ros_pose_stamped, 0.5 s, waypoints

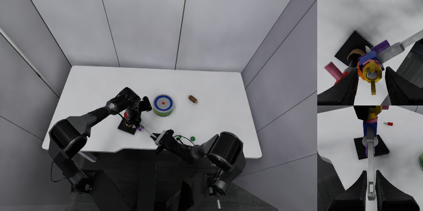R 209 -9 88, 51 73 -45, 82 -57 1, 9. L 278 93 142, 4 6 -100, -92 -39 -6, 37. Camera -89 -22 936, 50 -1 -87, 2 -100 2
right_pose: {position: {x: 0.2087, y: -0.0094, z: 0.0877}, orientation: {x: -0.753, y: -0.395, z: -0.468, w: 0.241}}
right_gripper: {position: 0.0088}
left_pose: {position: {x: 0.2785, y: 0.0933, z: 0.1419}, orientation: {x: -0.834, y: 0.551, z: -0.002, w: 0.035}}
left_gripper: {position: 0.0373}

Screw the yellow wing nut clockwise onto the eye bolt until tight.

right_gripper: {position: 0.0317}
left_pose: {position: {x: 0.2776, y: 0.0929, z: 0.1610}, orientation: {x: -0.834, y: 0.550, z: -0.034, w: 0.032}}
left_gripper: {position: 0.0353}
